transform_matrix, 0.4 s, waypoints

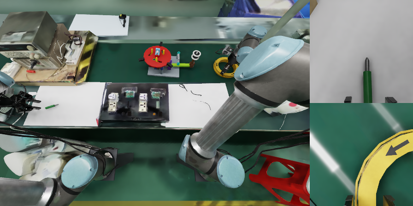R 627 -507 42, 0 0 -100, 76 -65 0, 40. L 339 745 63, 13 -36 -92, -94 -35 0, 44. Camera 76 1 753, 38 0 -93, 1 -100 0
right matrix: 0.646 0.763 -0.002 0.627 0.763 -0.646 0.003 -0.507 0.000 -0.003 -1.000 0.042; gripper: 0.040
left matrix: 0.324 -0.936 0.134 0.339 -0.864 -0.351 -0.360 0.745 0.384 0.001 -0.923 0.063; gripper: 0.044

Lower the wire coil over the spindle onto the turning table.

right matrix: 0.646 0.764 -0.002 0.627 0.764 -0.646 0.004 -0.505 0.002 -0.004 -1.000 0.030; gripper: 0.039
left matrix: 0.325 -0.936 0.134 0.339 -0.864 -0.352 -0.360 0.745 0.384 0.001 -0.923 0.063
